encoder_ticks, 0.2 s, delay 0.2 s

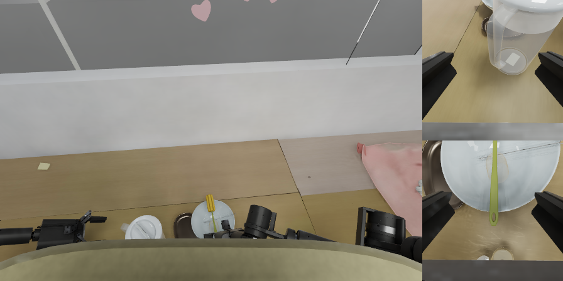R joints -66 90 18 -76 8 65 62, 376 -35 137, 34 21 -92, 20 -97 -15, 76. L joints -79 -68 72 -66 101 -81 -65, 370 404 199, 25 -76 -60, -95 -32 1, 77. Torso joints 409. Base. Camera 117 -1 1008, 66 0 -75, 0 -100 0
1294,3070,2250,1186,2136,2789,2753,76,1149,1271,2866,1299,3192,1123,1312,77,409,0,0,2048

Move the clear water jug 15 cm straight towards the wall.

1294,3070,2250,1186,2136,2789,2753,77,1149,1247,2874,1304,3204,1154,1311,46,409,0,0,2048
